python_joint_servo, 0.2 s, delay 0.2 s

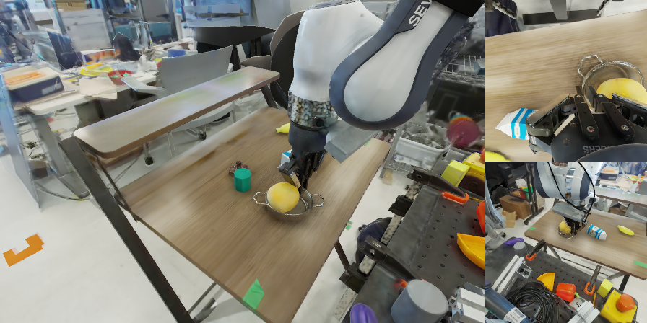R joints 4 35 4 -128 -11 163 17, 525 82 28, 1 0 -100, -2 100 0, 17. Camera 306 467 401, 58 -57 -58, -69 -72 1
arm.servo_j([0.072, 0.610, 0.064, -2.227, -0.195, 2.837, 0.294])
arm.gripper.move(0.017)

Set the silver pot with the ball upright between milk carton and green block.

arm.servo_j([0.030, 0.390, 0.117, -2.297, -0.145, 2.678, 0.251])
arm.gripper.move(0.057)
